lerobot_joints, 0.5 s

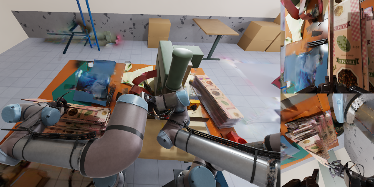R joints -37 -74 -132 -4 120 7, 288 148 384, 5 90 -42, -92 21 34, 51. L joints -8 -75 -119 -78 48 2, 357 558 289, 67 -11 -74, -73 10 -68, 8. Camera -87 72 920, 68 1 -73, 4 -100 2
{"right_j1.pos": -36.6, "right_j2.pos": -73.6, "right_j3.pos": -132.1, "right_j4.pos": -4.1, "right_j5.pos": 119.8, "right_j6.pos": 6.9, "right_grip.pos": 58, "left_j1.pos": -7.8, "left_j2.pos": -74.9, "left_j3.pos": -119.1, "left_j4.pos": -78.3, "left_j5.pos": 47.7, "left_j6.pos": 2.4, "left_grip.pos": 9}

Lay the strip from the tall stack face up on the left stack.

{"right_j1.pos": -36.6, "right_j2.pos": -73.6, "right_j3.pos": -132.1, "right_j4.pos": -4.1, "right_j5.pos": 119.8, "right_j6.pos": 6.9, "right_grip.pos": 59, "left_j1.pos": -2.5, "left_j2.pos": -75.0, "left_j3.pos": -124.2, "left_j4.pos": -78.6, "left_j5.pos": 38.6, "left_j6.pos": 9.9, "left_grip.pos": 0}
